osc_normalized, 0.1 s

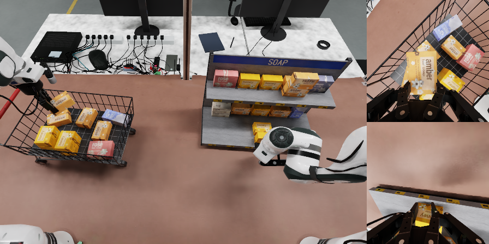R 443 -392 97, 34 -24 -91, 5 97 -24, 34. L 521 578 289, -1 -13 -99, -79 -60 8, 58. Camera -6 10 1011, 54 1 -84, 2 -100 0

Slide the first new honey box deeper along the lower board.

[-0.001, 0.001, -0.017, 0.000, 0.000, 0.000, 0.21, 0.000, 0.000, 0.000, 0.000, 0.000, 0.000, 0.60]
